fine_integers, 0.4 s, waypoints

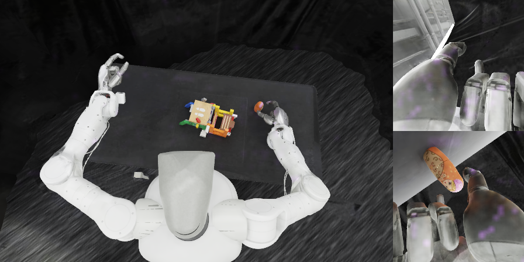R 546 -369 74, 57 51 -65, -67 74 0, 59, tips -53 -62 201, -50 -133 202, -24 -78 98, -3 -82 92, 18 -87 80. L 630 297 384, 60 -79 15, 80 57 -19, 32, tips -46 73 197, -45 113 197, -25 75 101, -5 78 96, 15 80 86. Camera 42 -27 1288, 30 1 -96, 2 -100 -1
54554,-36909,7407,-8314,21505,3780,5894,-5297,-6232,20129,-5040,-13285,20188,-2361,-7798,9817,-262,-8159,9188,1753,-8666,8024,63015,29669,38358,5287,13877,-9121,3223,-4569,7256,19738,-4504,11275,19744,-2542,7489,10056,-518,7759,9597,1522,8039,8579

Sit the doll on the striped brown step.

56056,-35590,4095,-7608,21709,3463,6169,-5289,-6249,20128,-5029,-13256,20187,-2362,-7800,9815,-267,-8167,9178,1753,-8666,8024,63012,29665,38358,5285,13876,-9123,3383,-4569,7258,19737,-4477,11192,19719,-2544,7492,10053,-518,7760,9597,1516,8051,8569
